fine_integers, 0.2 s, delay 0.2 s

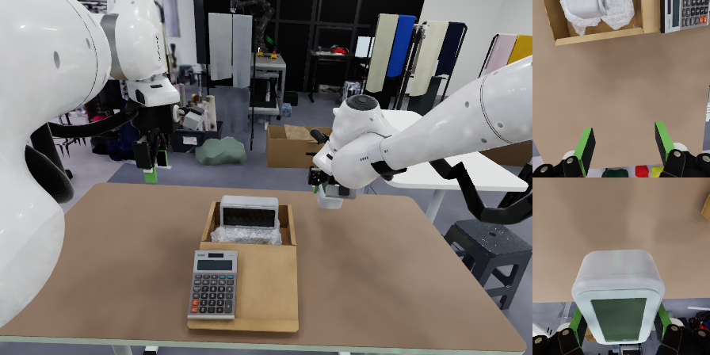R 689 -208 114, 40 0 -92, -1 100 0, 74. L 503 242 253, 0 0 -100, -100 2 0, 72. Camera -104 6 588, 87 -2 -48, 0 -100 5
68919,-20821,11412,-112,27274,-43,7403,50264,24243,25321,-22012,22383,-20,7245

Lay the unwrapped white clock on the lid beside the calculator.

67306,-20139,11772,749,27094,10,3387,50261,24243,25320,-22019,22392,-21,7214
